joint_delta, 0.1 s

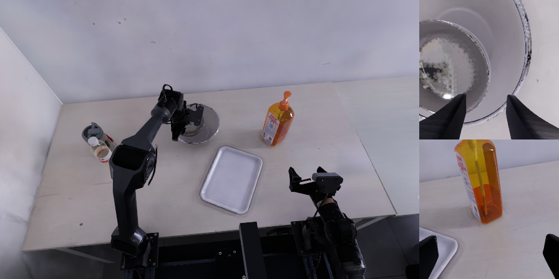R joints 11 2 0 4 21 6, 179 -288 167, 95 5 -32, 0 -99 -15, 100. L joints -18 118 -99 1 65 83, 424 134 134, 17 -4 -98, -96 24 -17, 39. Camera -147 48 937, 53 -2 -85, -8 -100 -3

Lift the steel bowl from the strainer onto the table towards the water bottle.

L499503500500499502499
